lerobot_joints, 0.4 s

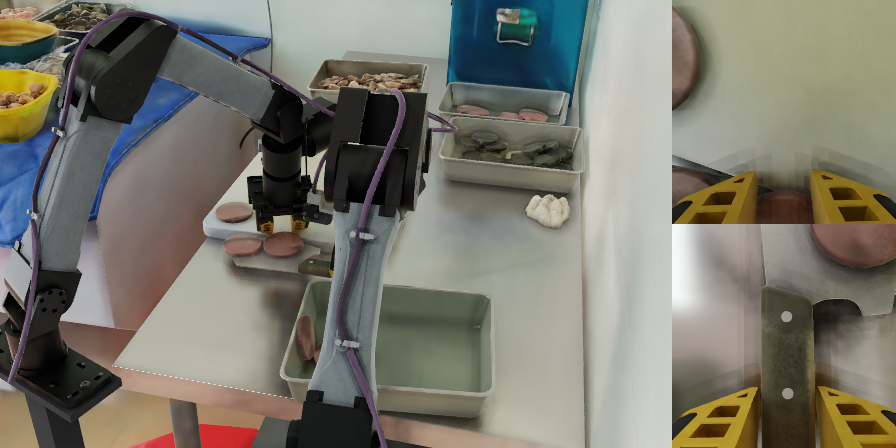R joints 23 133 104 -60 -29 -85, 378 21 27, -18 45 -87, 95 32 -3, 28. L joints -16 118 83 -45 -16 -57, 413 161 35, 23 23 -95, 68 -73 -1, 26. Camera -421 -526 687, 70 49 -52, 57 -82 0
{"right_j1.pos": 23.0, "right_j2.pos": 133.2, "right_j3.pos": 103.8, "right_j4.pos": -59.7, "right_j5.pos": -29.0, "right_j6.pos": -84.9, "right_grip.pos": 30, "left_j1.pos": -15.8, "left_j2.pos": 117.6, "left_j3.pos": 82.6, "left_j4.pos": -45.4, "left_j5.pos": -16.3, "left_j6.pos": -57.1, "left_grip.pos": 28}

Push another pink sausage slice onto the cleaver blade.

{"right_j1.pos": 23.0, "right_j2.pos": 133.0, "right_j3.pos": 103.6, "right_j4.pos": -59.6, "right_j5.pos": -29.0, "right_j6.pos": -84.8, "right_grip.pos": 0, "left_j1.pos": -16.2, "left_j2.pos": 116.9, "left_j3.pos": 82.7, "left_j4.pos": -47.6, "left_j5.pos": -13.6, "left_j6.pos": -55.8, "left_grip.pos": 26}
